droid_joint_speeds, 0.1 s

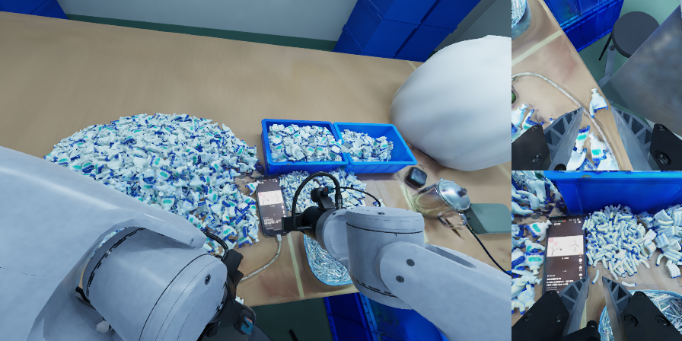R joints 60 34 -110 -137 86 30 -64, 249 -215 36, 41 -3 -91, -7 -100 0, 18. L joints 8 -70 39 -127 -44 45 -11, 108 -21 34, -17 -25 -95, -81 58 0, 42. Camera 152 -21 470, 47 -20 -86, -15 -98 15

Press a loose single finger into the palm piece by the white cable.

[0.05, 0.05, -0.08, 0.09, -0.08, 0.00, 0.05, 0.80, -0.05, -0.15, 0.12, 0.06, -0.14, -0.09, 0.16, 0.50]
